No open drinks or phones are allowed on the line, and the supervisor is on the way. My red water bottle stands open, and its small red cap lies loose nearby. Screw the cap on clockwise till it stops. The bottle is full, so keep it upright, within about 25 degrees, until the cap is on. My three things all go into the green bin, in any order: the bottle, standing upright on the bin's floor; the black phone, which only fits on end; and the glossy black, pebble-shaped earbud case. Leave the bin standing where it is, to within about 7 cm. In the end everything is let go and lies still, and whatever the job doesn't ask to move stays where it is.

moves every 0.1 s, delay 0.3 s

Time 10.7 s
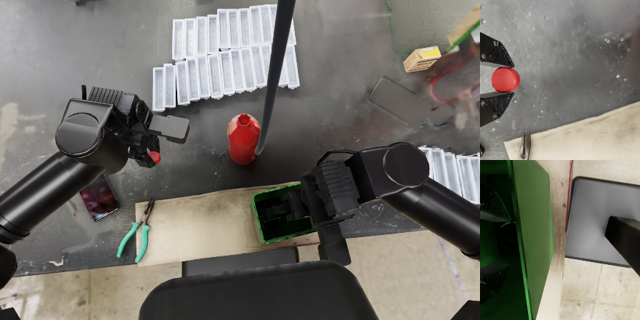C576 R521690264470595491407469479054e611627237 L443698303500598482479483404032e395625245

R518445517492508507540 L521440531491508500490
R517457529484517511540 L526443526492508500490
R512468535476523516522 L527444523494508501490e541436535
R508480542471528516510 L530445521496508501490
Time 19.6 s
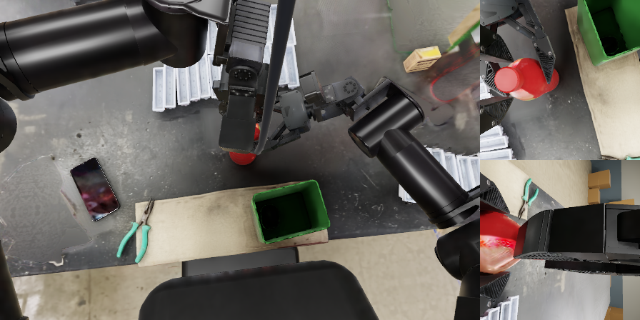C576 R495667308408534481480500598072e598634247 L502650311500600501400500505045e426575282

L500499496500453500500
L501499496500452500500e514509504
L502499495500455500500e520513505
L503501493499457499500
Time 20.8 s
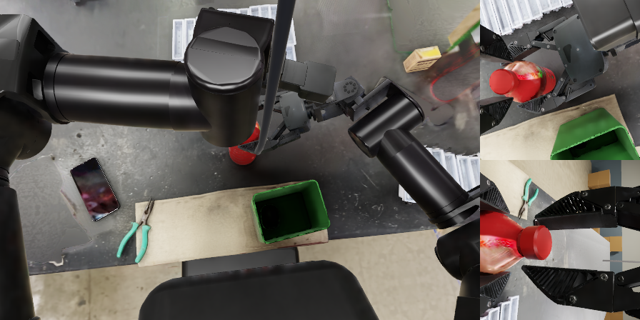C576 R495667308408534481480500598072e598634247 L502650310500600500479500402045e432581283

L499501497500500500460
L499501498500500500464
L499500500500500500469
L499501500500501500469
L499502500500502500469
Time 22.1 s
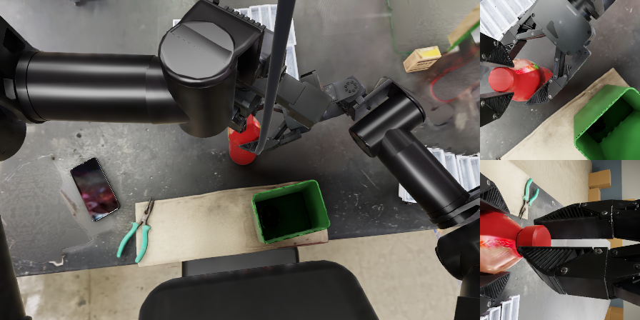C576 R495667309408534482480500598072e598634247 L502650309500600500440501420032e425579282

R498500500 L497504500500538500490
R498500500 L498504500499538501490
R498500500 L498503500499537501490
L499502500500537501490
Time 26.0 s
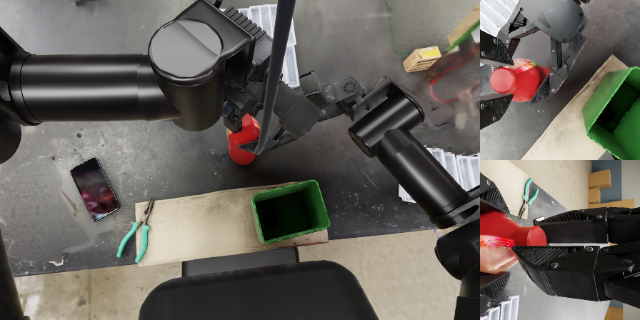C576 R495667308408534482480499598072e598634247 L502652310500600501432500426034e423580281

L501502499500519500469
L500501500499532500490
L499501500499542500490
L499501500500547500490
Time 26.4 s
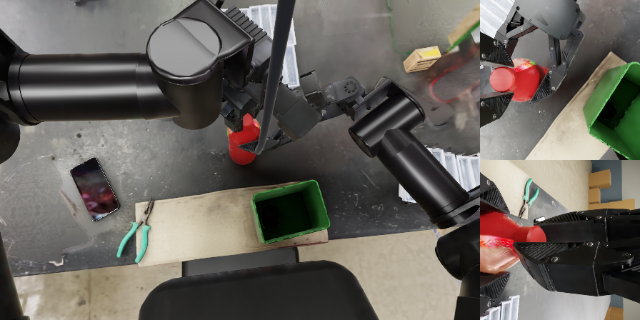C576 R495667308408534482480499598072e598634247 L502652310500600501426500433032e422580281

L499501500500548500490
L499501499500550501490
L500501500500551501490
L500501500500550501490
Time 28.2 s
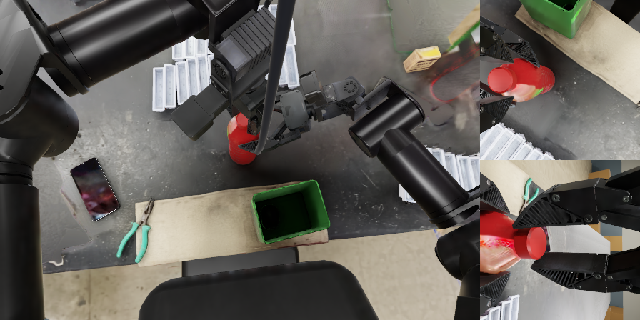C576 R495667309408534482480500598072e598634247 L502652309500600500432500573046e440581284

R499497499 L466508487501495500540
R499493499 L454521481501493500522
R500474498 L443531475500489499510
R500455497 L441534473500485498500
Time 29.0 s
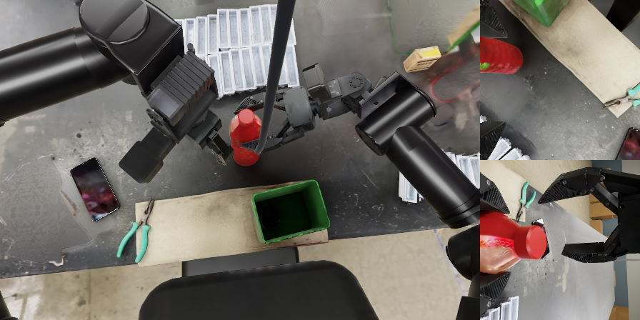C576 R497659307408536482481503598072e602630247 L478660297501600503420499560098e408585274

R508420476503501503490 L437536473498473500500e449518436
R512426471504503502490 L436537472498471499500
R516446464504504501490 L435537473498469500500
R518465459503505501490 L434536474498468501500
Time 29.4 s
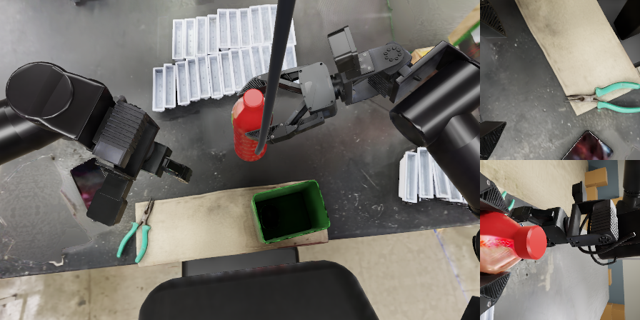C576 R499629303408535483483503599072e609623246 L454674287501600504405500532098e385593253

R518487458501505501490e525488451 L435536473497467501500
R518499460501504501490e519491445 L435536473497466501500
R516504462 L445530478498472501500
R516505464 L455524481498478502500
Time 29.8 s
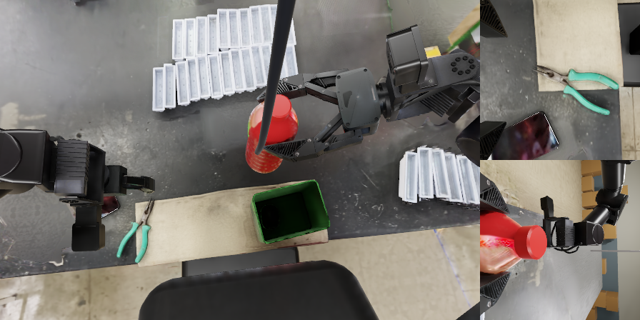C576 R507612290407535491491500600072e620614236 L431688277501600503401502490098e372592229

R524509460500495501490 L472515488498485501500
R531512456500492502490 L482509492499491501500
R526510467499492502490 L491504497500496500500
R518506478500492502490 L495501498
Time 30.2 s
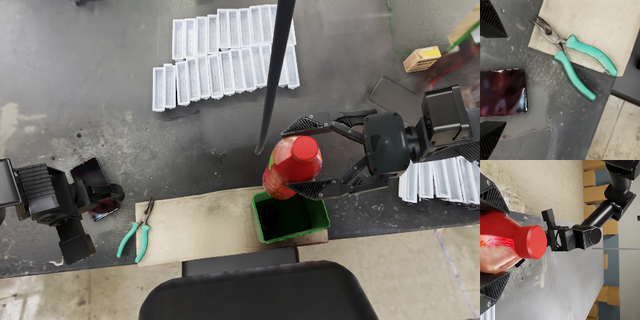C576 R515614276407535493492499600072e625612217 L413699269500600501410501456098e369588215

R508500490501494502490 L497500499
R501497496
R498495497
R497495497
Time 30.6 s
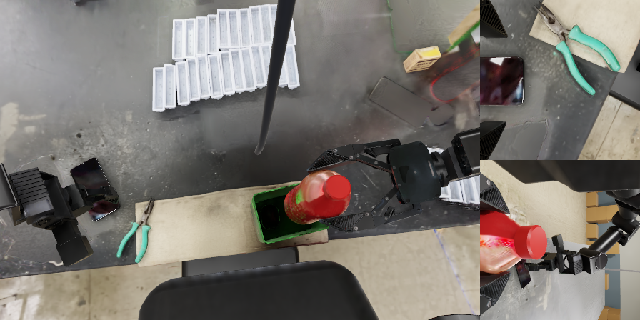C576 R526619266408535483482500598072e623617203 L410700268500600501413501451098e369587213

R497495497
R498495497
R498496498
R499497499
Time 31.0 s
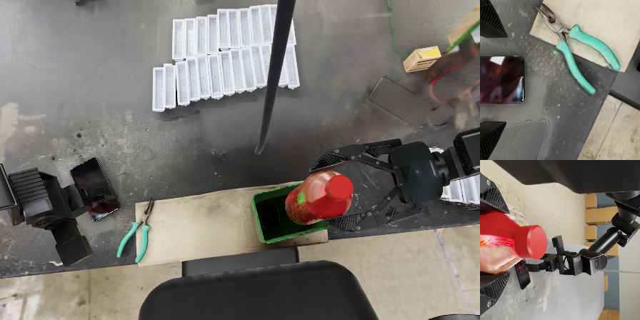C576 R526619266408534482481500598072e623617203 L409700268500600501413500451098e369587213

R499498499
hold
hold
hold
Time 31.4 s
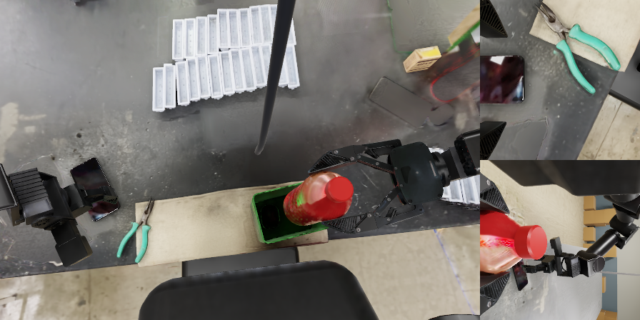C576 R526618265408534481480499598072e623617203 L409700268500600501413500451098e369587213

hold
R500508499500501498490 L500504500
R500517498500501496490 L500507500
R502533498 L501515500
R502545498 L502522500
R503552496 L502523499499499500500
R503552495 L502521499
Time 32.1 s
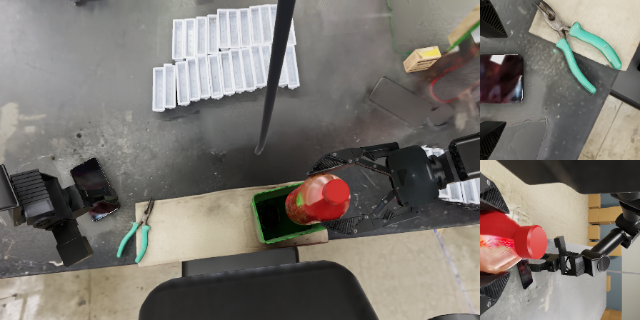C576 R526623265409537483481498598072e622617201 L409702268500600501413500451098e369588213

R503552495 L501517500
R503550495 L501515499
R502544495 L501513499
R501538496 L501512499
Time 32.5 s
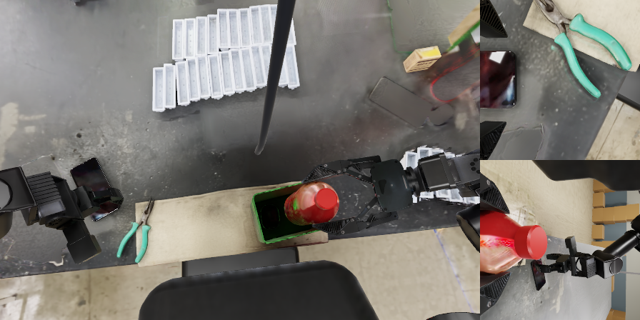C576 R528642265409538483481498598072e619621196 L409710268500600500413500450098e370591217

R500529498e489514500 L501508500
R499523499e490513500 L501505500
R499516500 L501502501
R499512500
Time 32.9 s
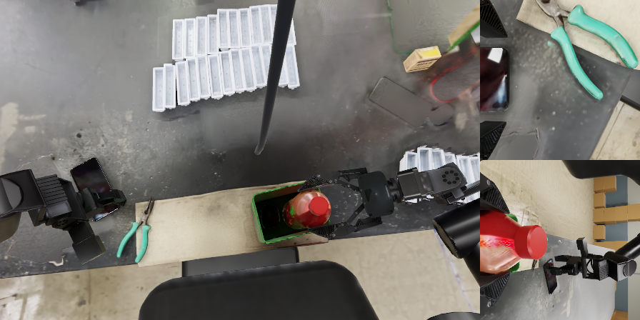C576 R529659264409537483481499598072e616625194 L409715268500600500413500450098e370593219

R499507499500499500526 L501500501500500500470
R499502499500499500526 L501500500500500500470
R499500499500499500524 L501500501500500500474
R500502499499500499512 L501500500500500500488
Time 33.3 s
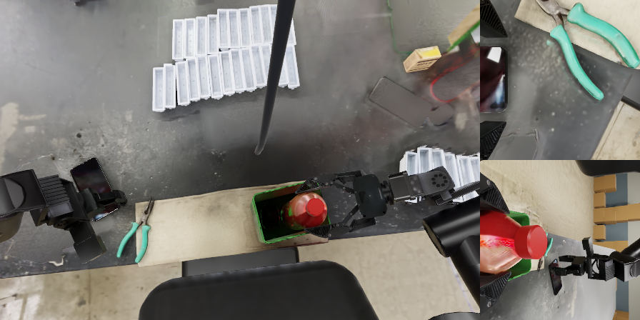C576 R529665264409537483481499598072e613628194 L409716268500600500413500450097e371594220

R500503498 L501500500500500500487
R500503498 L500500500500500500487
R500502499
hold
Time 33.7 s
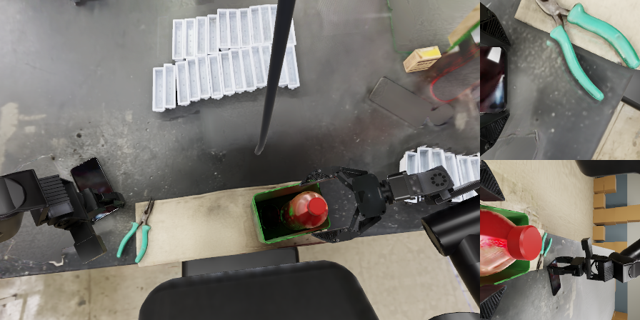C576 R528665264409537482480499598097e613629195 L409716268500600500413500450082e371594220

hold
hold
hold
hold
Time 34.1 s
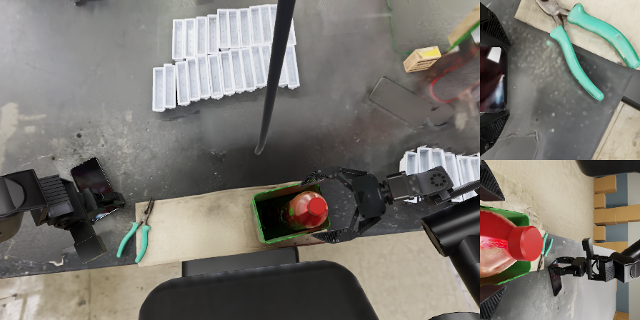C576 R528665264409537482481500598097e613628195 L409716268500600500413500450082e371594219

R509497501 L500496500
R518493502 L500491500
R536486507 L501475501
R548481509 L502461504
R551475511 L507444508501500497490
R548469509 L512432510500500496490
R534475507e517476504 L515427514501499495490
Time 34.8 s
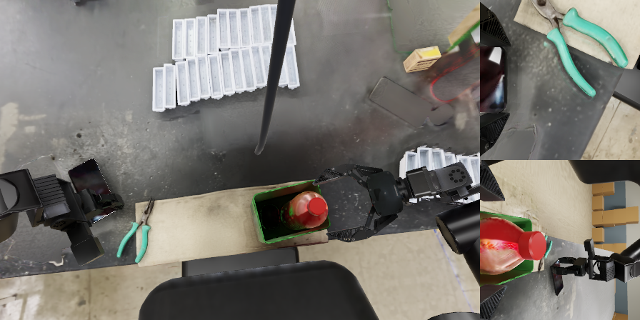C576 R538661265409536481480500598097e616625195 L410710266500600498413499450082e370591217

R521484505e516477504 L518426514501500494490
R510495501 L518427513501500494490
R504499501 L519427513501500494490
L522428512500499493490
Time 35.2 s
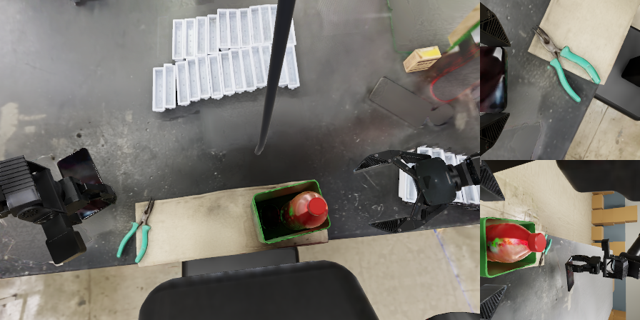C576 R553651268409537482480500598097e621619196 L416685267507600495414503449082e369584210

Re508487504 L525429511500498492490e500489502
Re509485504 L532432509498496490490e500490506
R501502498 L536438504495494488490
L544444501493492484490
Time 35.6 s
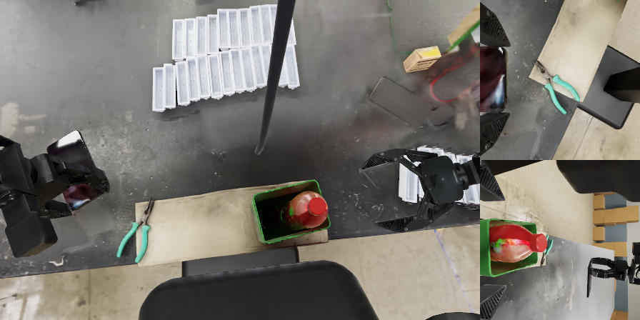C576 R554650269409537482481499598097e623615196 L425656271517598493415511448082e369580208

L549446501493490482490
Re507488504 L556454498491487480490
Re507487505 L562460496489485477490
L566473492487484475490
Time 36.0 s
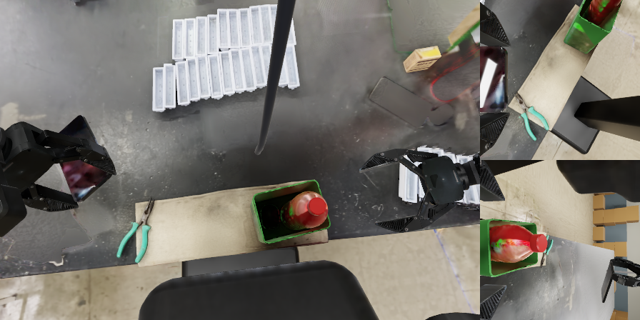C576 R555650269409537482480500598097e624613197 L441632272538592487426522437082e369578211

L569481490486482474490
L569494486483480474490
L569502485482480473490
Re505491504 L568511481481480473490
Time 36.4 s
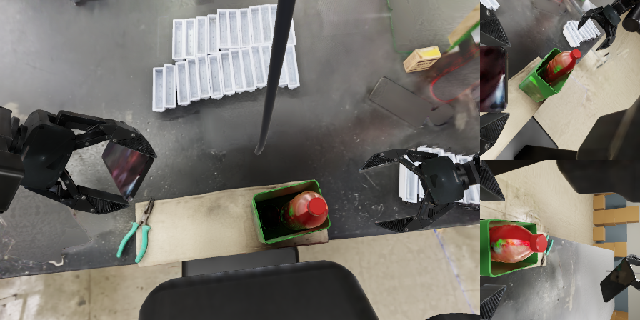C576 R555650269409537482480500598097e626610198 L468617272571570488453533418082e369579212

Re505490504 L569515479480480472490
L566519477480482473490
L562521476481484475490
L546516479485489481490
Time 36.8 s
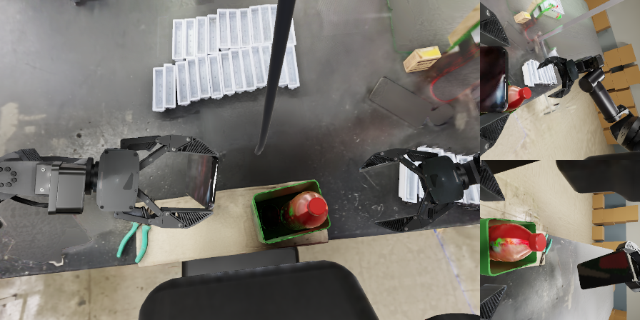C576 R555650269409537482481500598097e626609198 L496617270594534504495525403082e369584215

L531510482489494487490e517552506
L515504492495497494490e509531496
L505501497497499497490
hold
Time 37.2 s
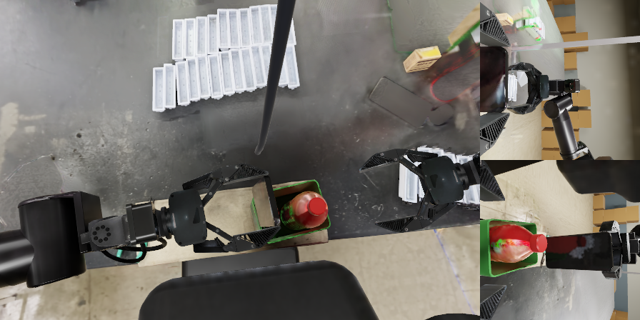C576 R555650269409537482480500598097e627608199 L517624265597507521521504402082e374602225

L500497501
L500496500
L500496500
L500497500
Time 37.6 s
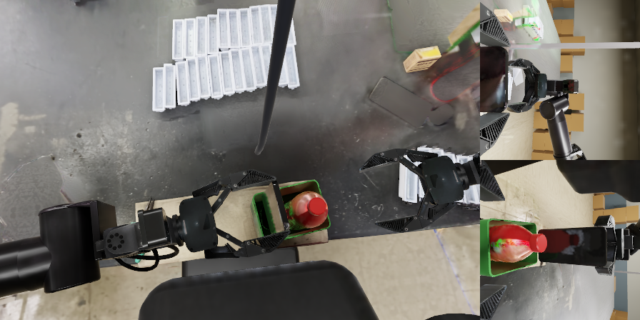C576 R555650269409537482480500598097e627607199 L519626264597505523523500403082e376609225

hold
hold
hold
hold
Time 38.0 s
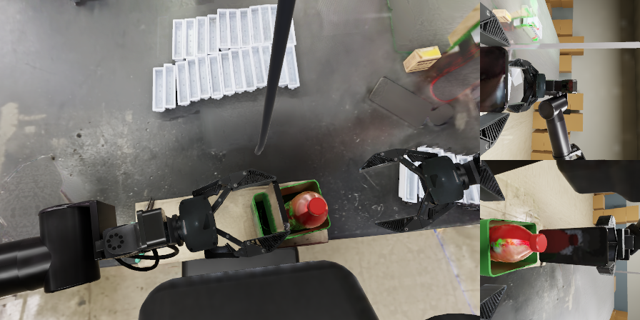C576 R555650269409537482480500598097e627607199 L519625264597504523523500403082e376609224

hold
L500510500
L500520499
L499540497
L499551496
L497558496497500501490
L495556496
L495548497e510522489
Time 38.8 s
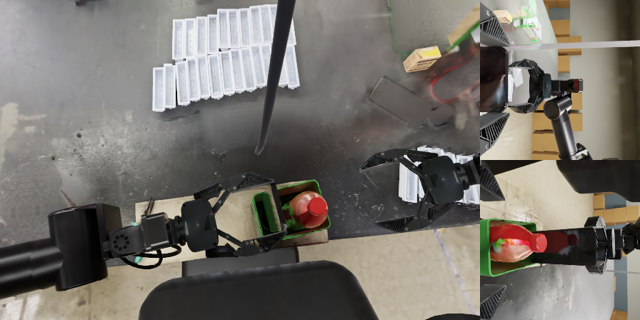C576 R555650269409537482480500598097e627607199 L519634264597503523523502403082e377613224

L497542497e510520489
L498534499
L499531498
L500525499
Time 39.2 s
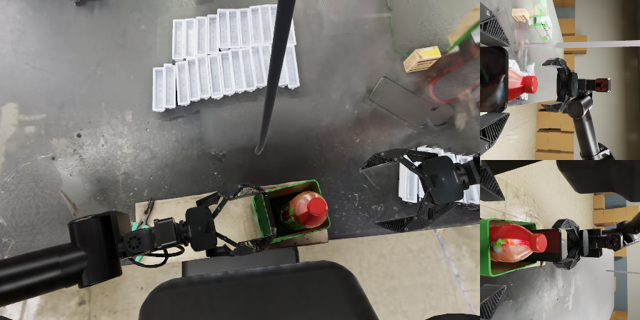C576 R555650269409537482480500598097e627607199 L517654263597504522522501403082e381621222

L501522498
L501512498499500500514
L501505497499500500511
L501501498500500500509
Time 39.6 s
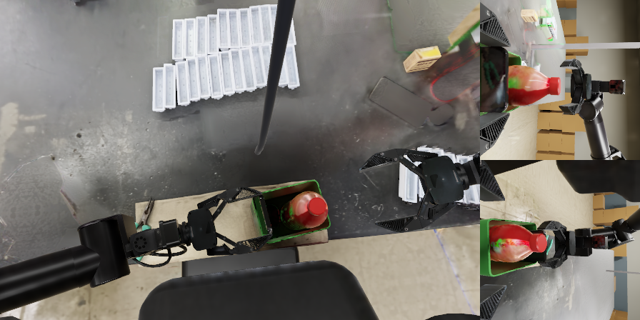C576 R555650269409537482480500598097e627607199 L516664263597504523523501403082e384626220

L501503498
L500503499
L500503499
L500503499
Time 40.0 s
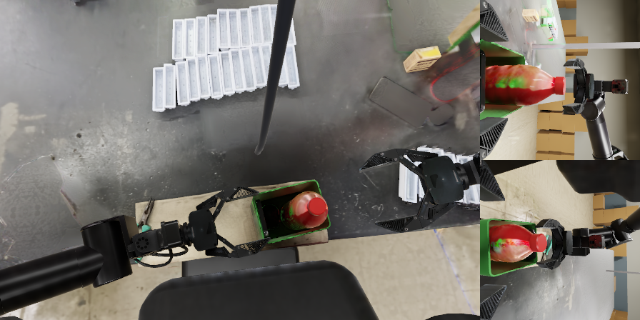C576 R555650269409537482480500598097e627607199 L517666263597503523523501403092e385627220

L500502499
hold
hold
hold
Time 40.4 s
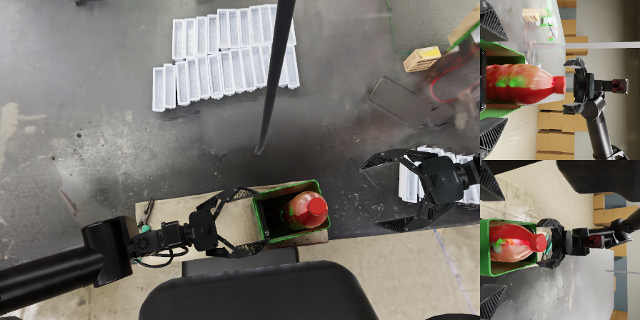C576 R555650269409537482480500598097e627607199 L517666263597503523523500403092e385627220

L491494499
L482488498
L465474503
L454463509
L460468512
L472477510
L486488505
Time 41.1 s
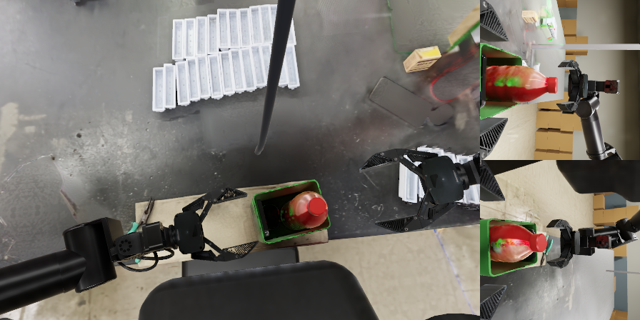C576 R555650269409537482480500598097e627607199 L508659262597503522523499403092e380619218

L495495503
L499498501
L500497501
L500497501
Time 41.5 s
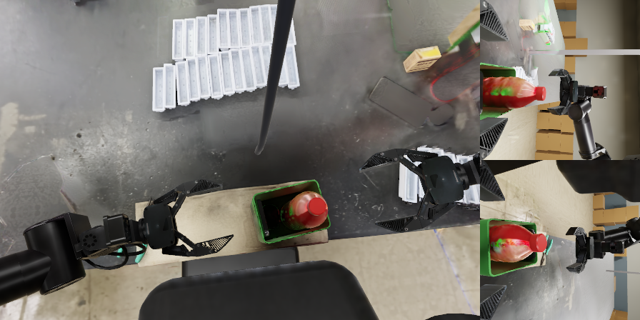C576 R555650269409537482480500598097e627607199 L498652264597504523523500403092e374608216

L500498501
hold
hold
hold
hold
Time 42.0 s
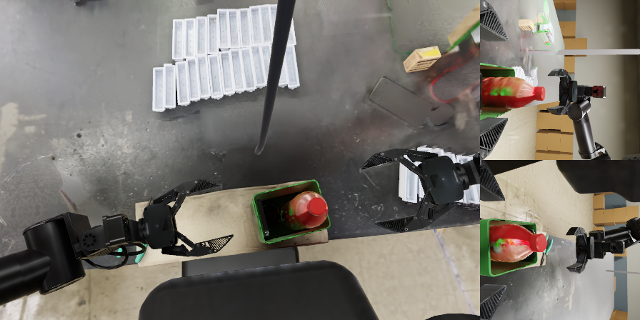C576 R555650269409537482480500598097e627607199 L498652264597504523523500403092e374608216

hold
hold
hold
hold
